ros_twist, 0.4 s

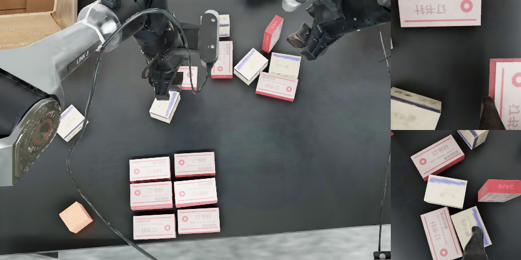R 399 -161 125, 30 39 -87, 82 -58 2, 55. L 353 52 61, -3 -14 -99, -100 8 1, 38. Camera -3 -1 853, 31 3 -95, -3 -100 -4

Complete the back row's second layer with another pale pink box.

right_twist: {linear: {x: 0.009, y: 0.010, z: -0.021}, angular: {x: 0.00, y: 0.01, z: -0.02}}
right_gripper: {position: 0.056}
left_twist: {linear: {x: -0.088, y: 0.035, z: 0.015}, angular: {x: -0.01, y: 0.00, z: 0.06}}
left_gripper: {position: 0.030}
